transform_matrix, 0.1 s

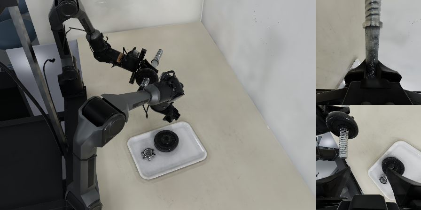R 275 -4 168, -13 49 -86, 68 -59 -44, 99. L 325 201 150, 83 -45 -32, 37 2 93, 22. Camera 98 -745 994, 17 66 -73, 97 -25 0
right matrix: 0.723 0.678 -0.132 0.275 0.642 -0.589 0.490 -0.004 0.255 -0.439 -0.861 0.168; gripper: 0.099
left matrix: 0.416 0.368 0.831 0.325 0.891 0.019 -0.454 0.201 -0.183 0.929 -0.320 0.150; gripper: 0.022

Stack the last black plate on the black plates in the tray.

right matrix: 0.748 0.653 -0.122 0.291 0.576 -0.547 0.607 0.018 0.330 -0.524 -0.785 0.198
left matrix: 0.418 0.372 0.829 0.322 0.888 0.025 -0.459 0.200 -0.192 0.928 -0.319 0.148; gripper: 0.000
